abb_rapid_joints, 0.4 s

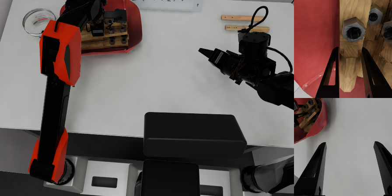R joints 25 95 -51 -10 11 50, 351 -134 158, 66 54 -52, 2 -71 -71, 60. L joints -12 143 -133 53 13 70, 531 243 66, 45 6 -89, -89 -11 -45, 27. Camera -41 48 800, 35 0 -94, 4 -100 1
T_ROB_R: MoveAbsJ [24.7,94.6,-50.6,-10.2,10.9,49.9], vmax, fine, tool0;
T_ROB_R: g_MoveTo 59.6;
T_ROB_L: MoveAbsJ [-12.2,143.4,-133.2,53.5,13.1,70.1], vmax, fine, tool0;
T_ROB_L: g_MoveTo 26.9;

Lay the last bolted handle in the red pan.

T_ROB_R: g_MoveTo 60.0;
T_ROB_L: MoveAbsJ [-12.3,143.4,-132.6,52.8,13.1,69.9], vmax, fine, tool0;
T_ROB_L: g_MoveTo 41.9;
